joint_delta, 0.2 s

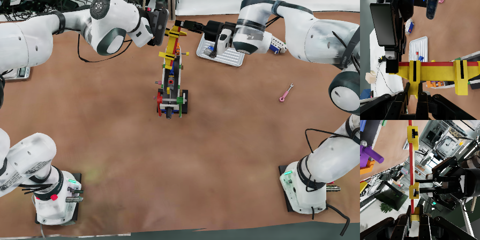R joints 32 6 5 -120 132 137 89, 530 -13 413, 38 92 -7, -54 28 79, 16. L joints 40 11 -85 -121 15 163 64, 510 41 392, 42 -51 -75, -75 26 -61, 18. Camera -271 20 1221, 43 -2 -90, -4 -100 0

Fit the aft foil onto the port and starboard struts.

R500500500500500499500484 L500500500500500500500482
